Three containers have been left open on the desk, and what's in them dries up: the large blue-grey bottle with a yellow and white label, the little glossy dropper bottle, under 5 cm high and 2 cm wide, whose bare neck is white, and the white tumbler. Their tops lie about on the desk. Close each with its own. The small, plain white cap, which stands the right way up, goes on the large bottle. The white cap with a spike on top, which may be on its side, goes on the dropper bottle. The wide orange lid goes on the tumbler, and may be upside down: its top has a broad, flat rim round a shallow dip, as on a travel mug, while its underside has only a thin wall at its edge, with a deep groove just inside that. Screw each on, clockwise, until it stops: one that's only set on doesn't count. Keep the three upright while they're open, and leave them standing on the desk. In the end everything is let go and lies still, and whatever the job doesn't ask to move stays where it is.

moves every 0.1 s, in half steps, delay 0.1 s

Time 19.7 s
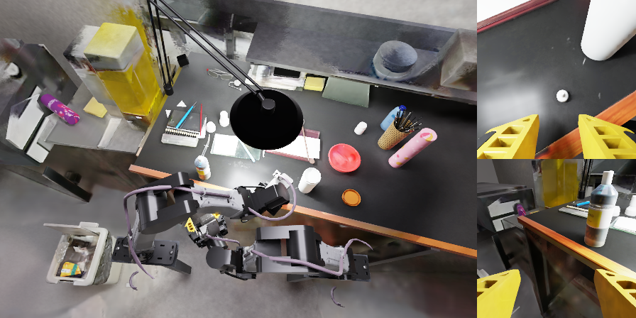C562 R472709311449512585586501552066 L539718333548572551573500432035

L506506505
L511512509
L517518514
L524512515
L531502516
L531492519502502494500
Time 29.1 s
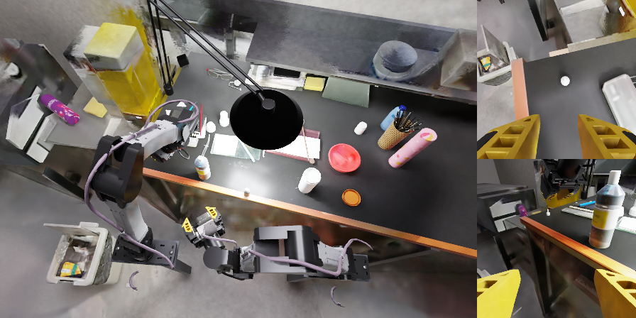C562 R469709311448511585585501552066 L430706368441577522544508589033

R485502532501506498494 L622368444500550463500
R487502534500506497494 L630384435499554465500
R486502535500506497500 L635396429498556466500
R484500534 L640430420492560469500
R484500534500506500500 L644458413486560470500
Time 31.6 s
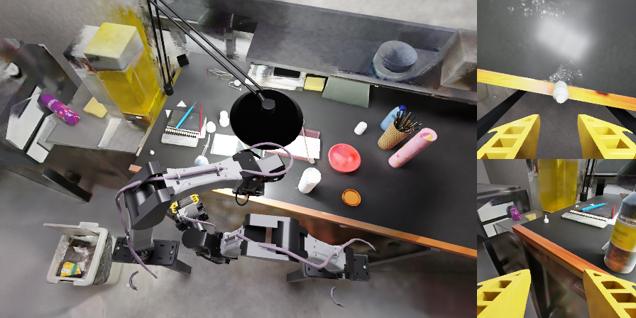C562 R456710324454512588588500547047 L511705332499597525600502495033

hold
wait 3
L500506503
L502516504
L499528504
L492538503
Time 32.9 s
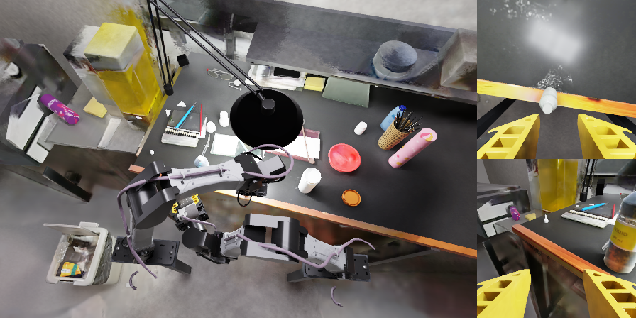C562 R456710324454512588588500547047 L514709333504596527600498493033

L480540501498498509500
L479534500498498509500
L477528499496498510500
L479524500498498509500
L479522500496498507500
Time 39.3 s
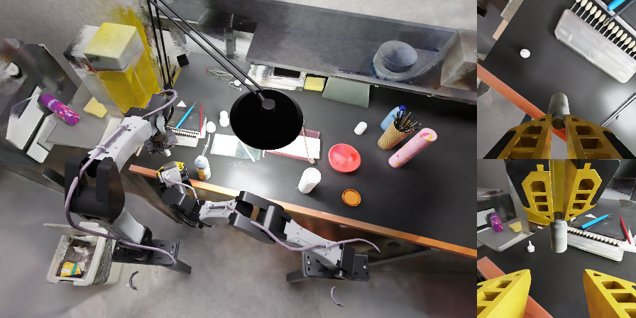C562 R442709355463511592593500537047 L437702368489597522590501544010

R487502536516500506500
R486504544519500506500
R490506533516500500500
R491504529514500499494
R486494522514498502494
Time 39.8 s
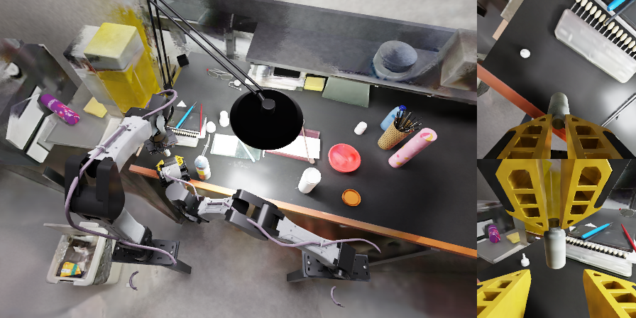C562 R440711363464500593593500536045 L437702368489597522590501544010

R486490522515498505500
R489496519511498502500
R493498515510498501500
R494498513509498502500
R492496512509498502500
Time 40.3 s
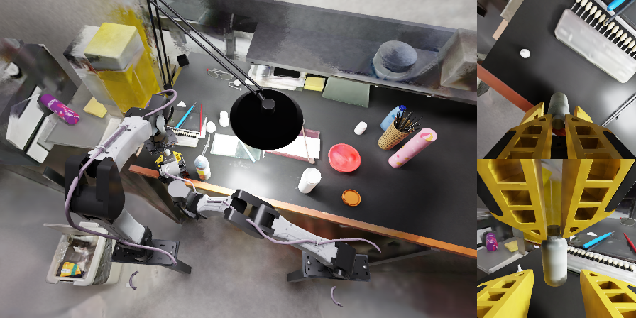C562 R438711367464492593593500536041 L437702368489597522590501544010

R491496513509498502500
R494496510509498502500
R496496507506498502500
R499496502
R497494497
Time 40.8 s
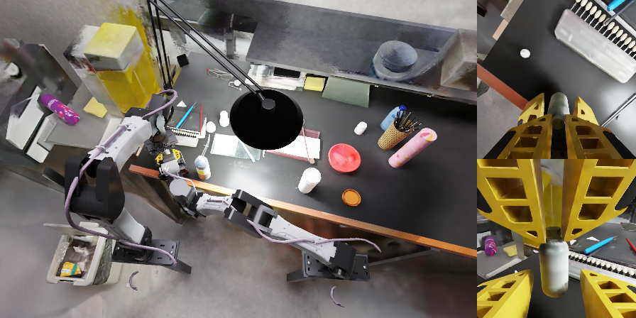C562 R437711370464488593593499536041 L437702368489597522590501544010

R497492497
R497492497
R497494497
hold
hold
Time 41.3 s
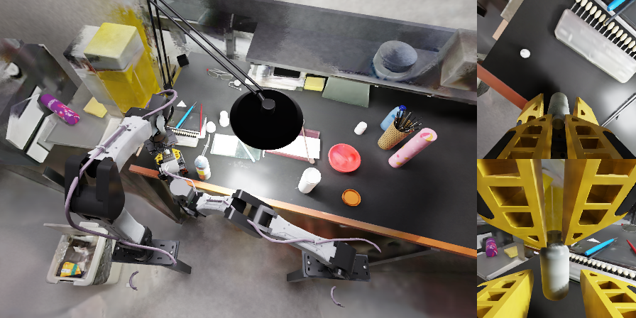C562 R436711370464487592593499536041 L437702368489597522590501544010

hold
hold
R500500500500500500467
R498500499500500500467
R500500497500500500486
R500500500500500500488
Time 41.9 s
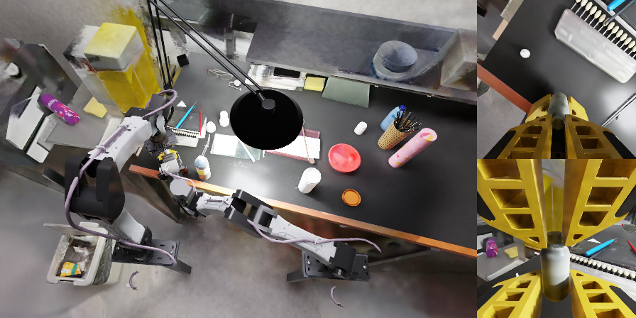C562 R436710370464487592593499537021 L437702368489597522590501544010

R500500500500500500488
R501500498500500500488
L500500500499500502513
L500500500499500502513
L500498500500500500508
hold
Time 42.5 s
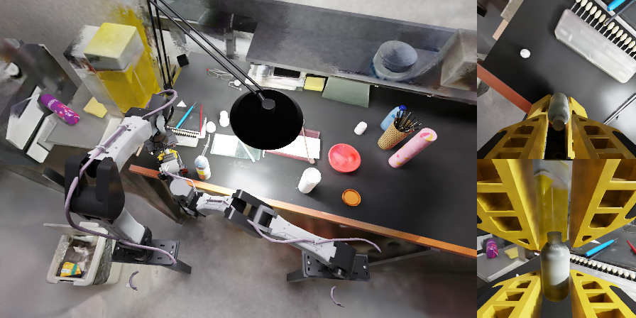C562 R436710370464487592593500537021 L437702368489597522590501544022

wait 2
L500490497
L501480496
L500458500501494498509
L499436510507490498509
L480442538513466491507
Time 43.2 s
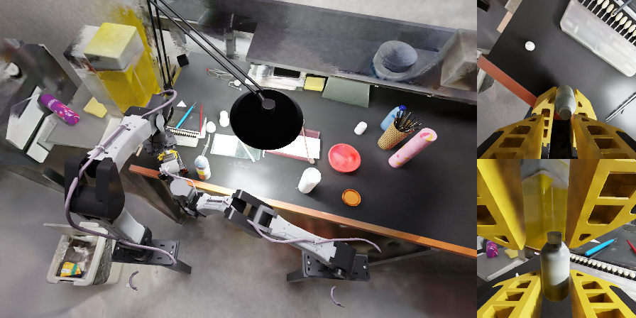C562 R437711370464487592593499537021 L436700366488598518589503545028

L457462556514444483500
L435516557501420477500
L431568549486408470500
R497496500 L441610531472404468500
R497496500 L451618523469404468500
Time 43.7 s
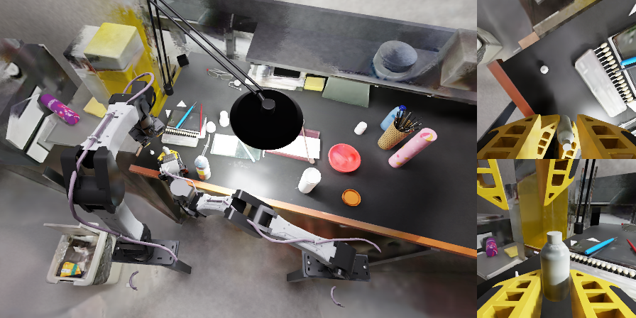C562 R437711370464487592593499537021 L424700375489598515564495577032

R497496500 L470590519477422475500
R497496500 L483566517483438480500
R497496500 L497534513493462486500
R499496502 L504518511497478492500
R499496502 L505510507498488493500
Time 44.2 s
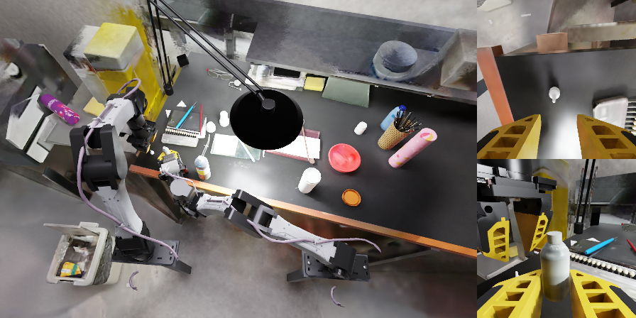C562 R437711370464487592593499537021 L418714378497600500528501596032

R497496500 L505510507497492495500
R498496499 L503512505497494495500
L503512505497494495500
L503512503497496497500
L502508501
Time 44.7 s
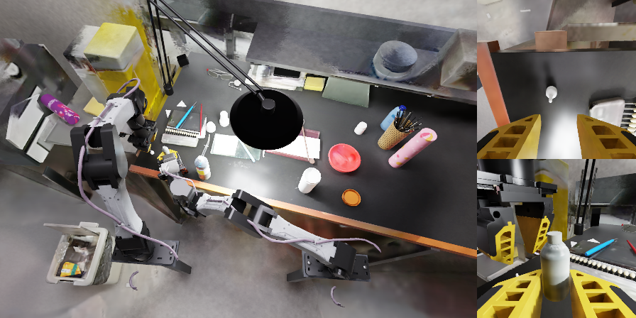C562 R436710370464487592593500537021 L418715378499600499524501597032

hold
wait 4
L498510499
L498520496
L496530489
L496538483
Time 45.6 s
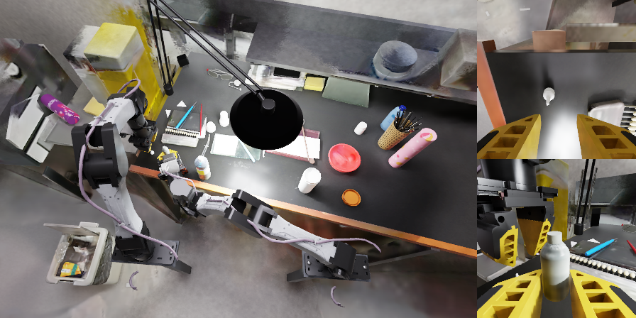C562 R436710370464487592593500537021 L418716379499600500523500597032

L497540476494500498500
L496538478
L497532479
L499530480
L500530482
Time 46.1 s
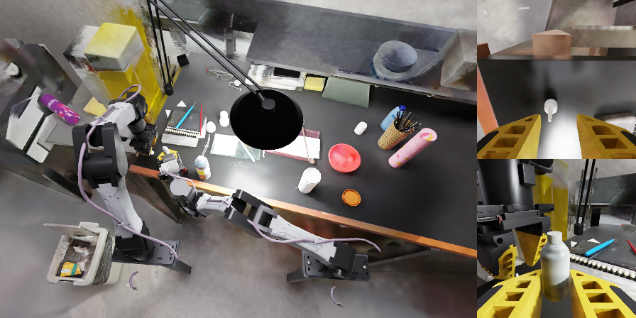C562 R436710370464487592593500537021 L418721378500600500522500597032

L500530482
L499526480
L500520482
L500516484
L500514484
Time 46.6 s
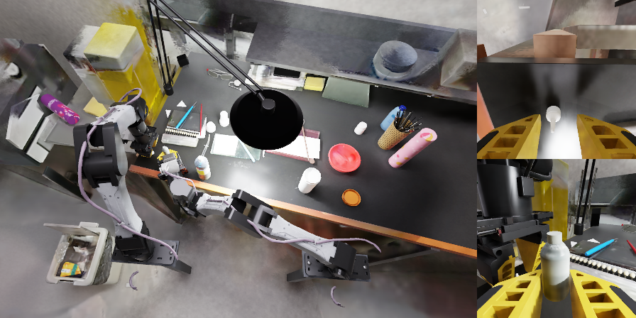C562 R436710370464487592593500537021 L417723378500600500522500598032

L500514484
L500514484
L499508489
L500504494
hold
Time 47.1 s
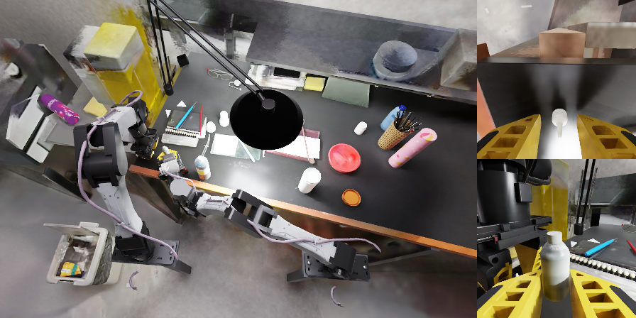C562 R436710370464487592593500537021 L417725376500600498522502597032

hold
hold
L502502501
L500504503
L500504503
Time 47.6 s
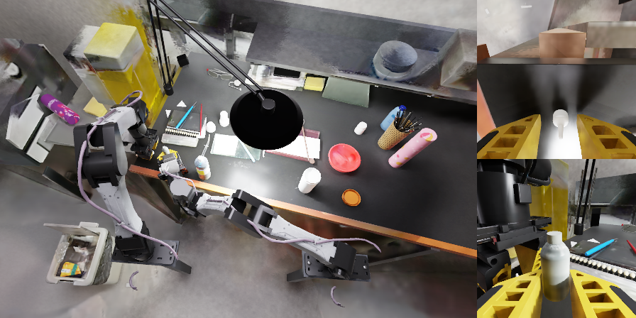C562 R436710370464487592593500537021 L417725376500600498523502597032

hold
L502502501500500500476
L500500503500500500476
L502500501500500500488
L500500500500500500495
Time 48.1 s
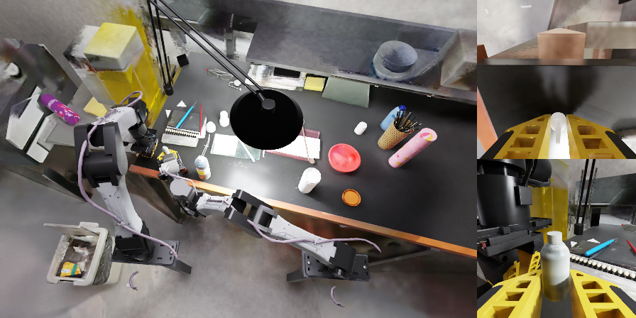C562 R436710370464487592593500537021 L417726376500600498523502597013

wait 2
L502488501
L502478501
L506442500502496501490
L511404502504490501490
L526358507511480502490
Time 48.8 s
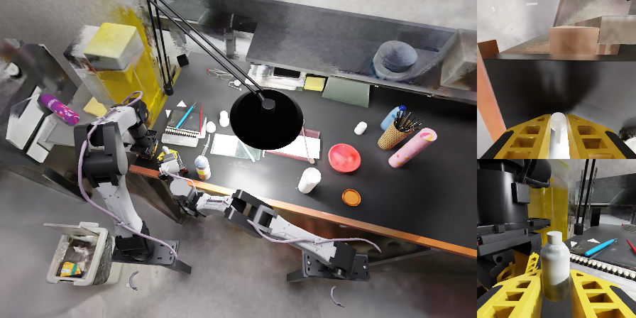C562 R436710370464487592593500537021 L418724373501600493523507597013

L539322507520468504490
L571326501523464504490
L590348491522462506490
L590410485515466505490
L578456486511470502490
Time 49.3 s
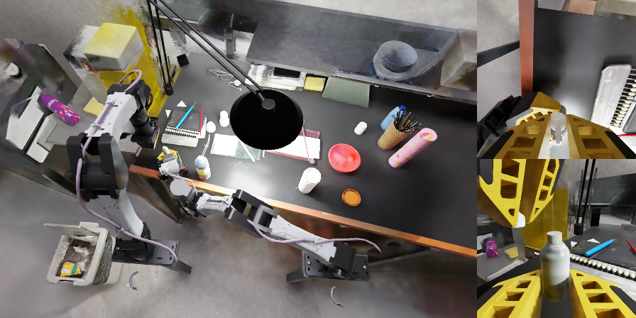C562 R436710370464487592593500537021 L429698369500600495509505599013

L543484493509476502490
L521494491506482502490
L505488497507488501490
L504484495507492501490
L503480497507494501490
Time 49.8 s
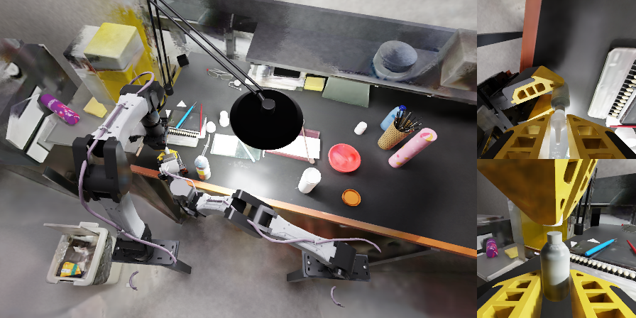C562 R436710370464487592593500537021 L436698368500600495499505600013

L503480497507496501490
L504478498507496501490
L504478498507496501490
L504480498507498501490
L501486498
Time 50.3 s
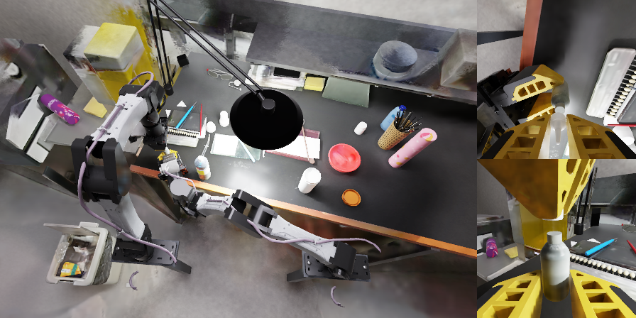C562 R436711370464487592593499537021 L437697368500600497497503600013

L500496497
L498502499
hold
hold
hold
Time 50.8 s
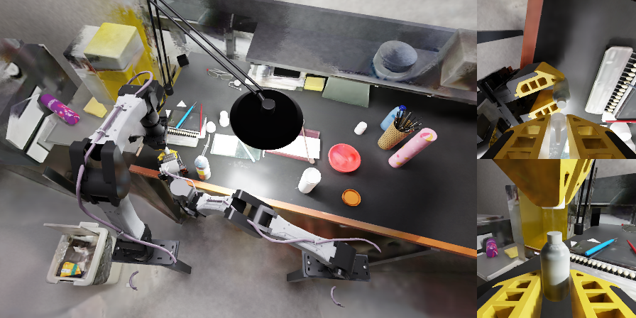C562 R436711370464487592593499537021 L437696367500600498497502600013

hold
hold
L500506503
L500512506
L500512503
L500516500498500499490
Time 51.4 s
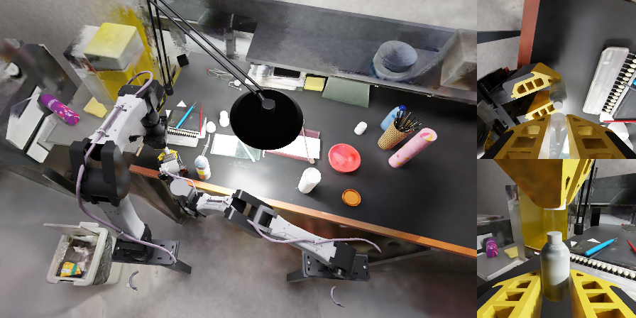C562 R436711370464487592593499537021 L437696368500600500497500600013

L500520500
L498518499
L498518499
L498518499
L500516497
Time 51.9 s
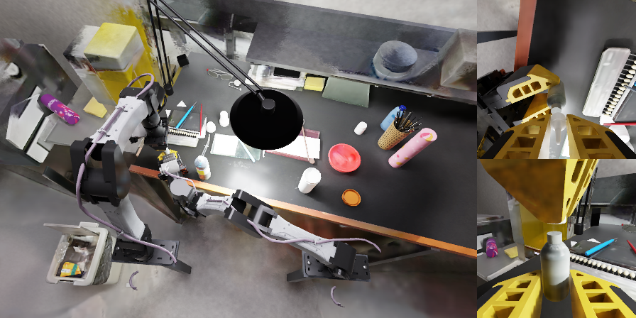C562 R436711370464487592593499537021 L437698369500600500497500600013

L500512497
L498508499
L500508500
L500508500
L500508500
L500508500
L500508500
L500508500
L501508498
L503506500
hold
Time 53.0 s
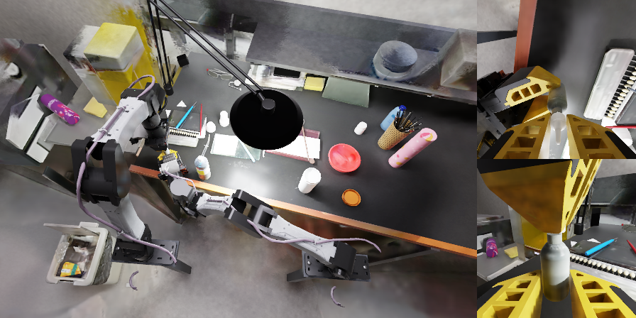C562 R436711370464487592593499537021 L437700368500600499497501600013

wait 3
L501506498
L501512498
L501516498
L500516500
R499496502 L500516500
R499492502 L501518498
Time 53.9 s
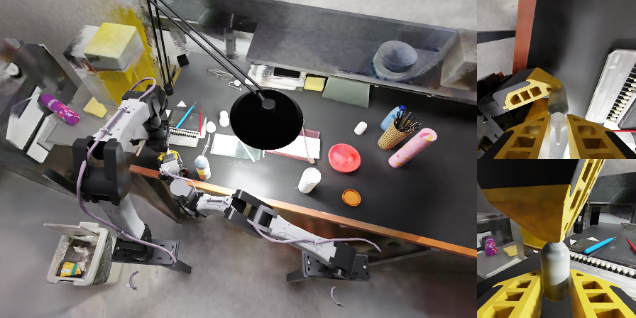C562 R437712370464488593593498536021 L437702368500600499497501600013

R497490500 L500514497500538500490
R497486500 L500508497500574500490
R497482500 L500506497500604500490
R497482500 L500506497500620503490
R497482500 L500506497500628503490
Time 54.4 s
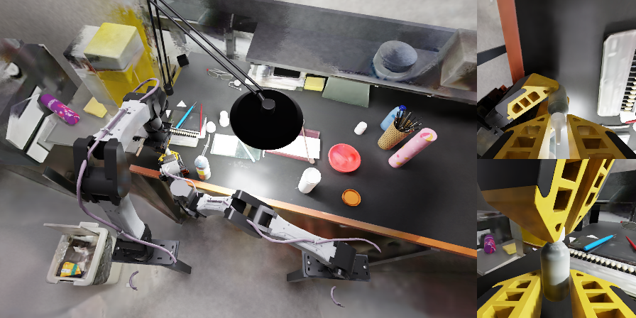C562 R437713370464489593593498536021 L437704368500600500529500596013

R497482500 L498504499500632503490
R497484500 L500504497500634503490
R497484500 L498504499500634503490
R497486500 L498504499500634503490
R497486500 L500502497500636503490
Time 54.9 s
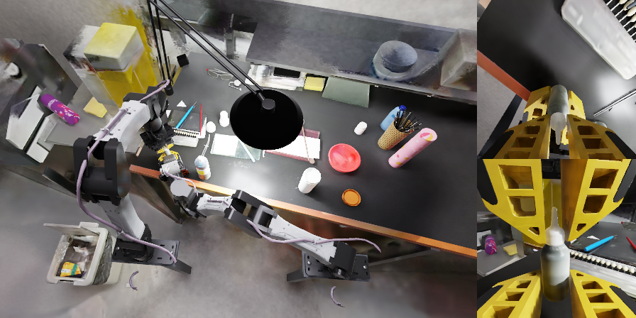C562 R437713370464488592593498536021 L437704368500600500588500548013

R497486500 L500502497500636503490
R499486502 L500502497500636503490
R499486502 L498502499500636503490
R499486502 L498502499500638503490
R499486502 L498502499500638503490
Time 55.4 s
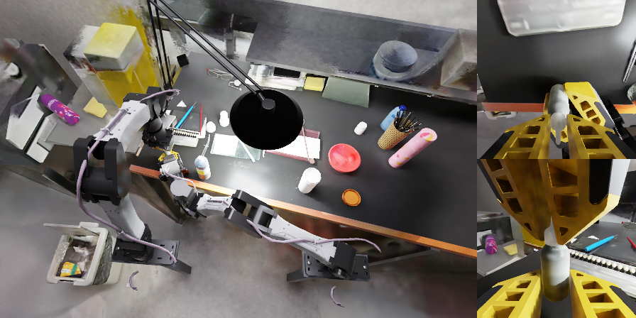C562 R437713370463488592593498537021 L437704369501600500596499471013

R497486500 L498502499500640503490
R496488499 L500500500500500500490
R496488499 L500500500500500500490
R496488499 L498500499500490500490
R497488500
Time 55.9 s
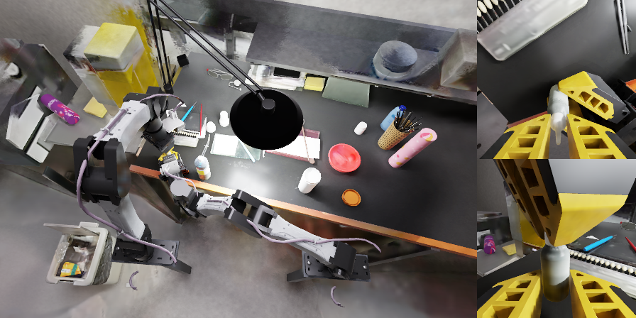C562 R437713370464488593593498536021 L437704369502600500579499439013

R497488500
R497488500 L498500499500500503490
R497488500 L497500500498500506490
R497490500 L497500500499524504490
R497488500 L497500500499548504490
R497490500 L497502500499570504490
R497492500 L497502500500584506490
R497492500 L500500500500500500490
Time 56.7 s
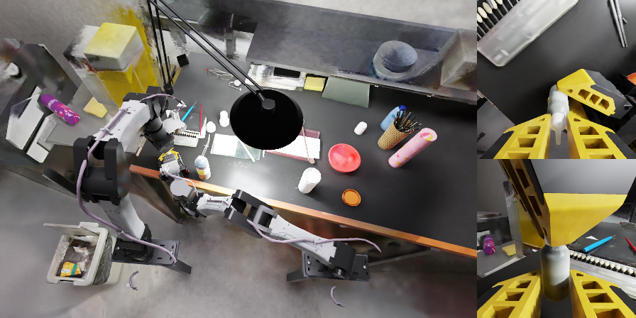C562 R437712370464488593593498536021 L437704369502600500570499428013

R497492500 L500500500500500500490
R497492497
R500494500 L500498500
R500494500
R500494500502500501514
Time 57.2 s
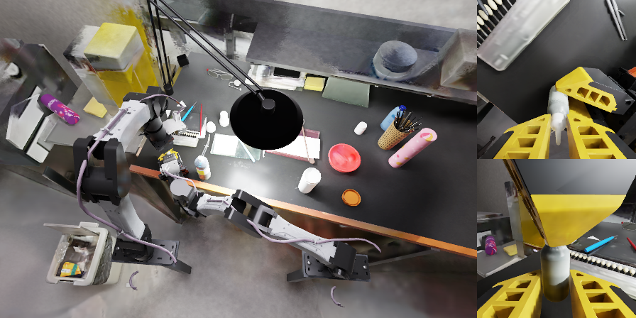C562 R437712370464488592593499536021 L437704369501600501566499425013

R500494500502500501510
R502496501500502500505
R510544501493504486500
R510546501495504488500
R510546501495504488500
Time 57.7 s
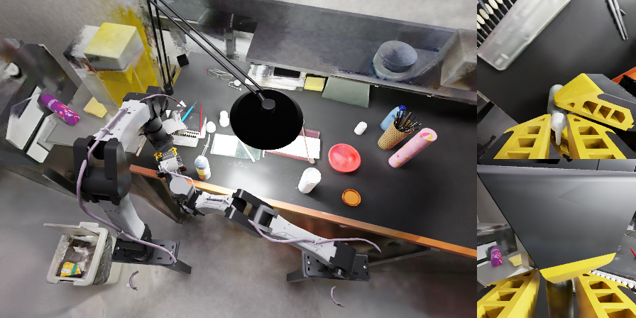C562 R436705370463483591592504538030 L437704369501600500566500425013

R508544499495504488500
R512544489491504487500
R517538480485504487500
R524524457476504488506
R528504434470504492506
R533490404463504500507
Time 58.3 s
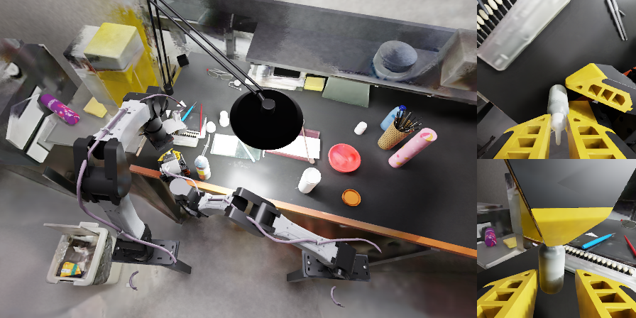C562 R439712367462497592592494538034 L437704369501600500566499425013

R540488389459506504500 L498500499499500502490
R565494379458514512500 L498504499497500503490
R588500377459520517500 L498506499498500506490
R620502395462528520500 L497508500498500506490
R641500416466534521500 L497508500498500506490
